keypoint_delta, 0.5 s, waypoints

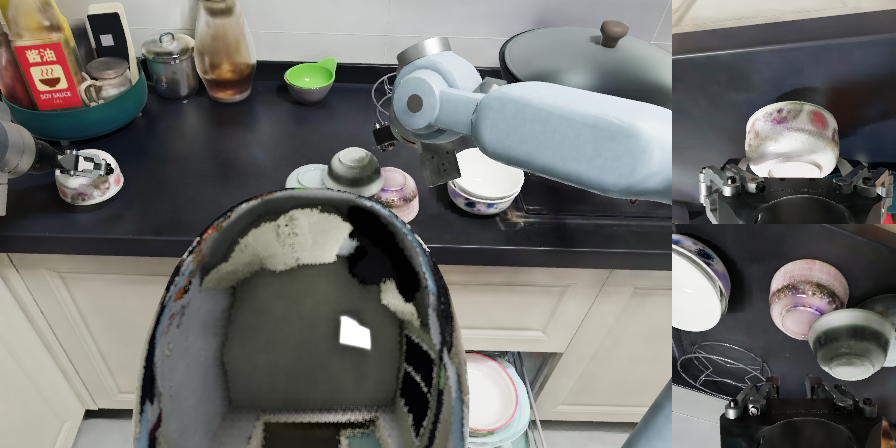R 105 494 721, -4 68 73, -95 20 -24, 29. L -413 566 723, 10 70 71, -99 0 14, 96. Camera 631, 2 69 72, 100 -2 0

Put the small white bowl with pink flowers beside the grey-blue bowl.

R556542510559479494572496510 L639503504571501498483502485
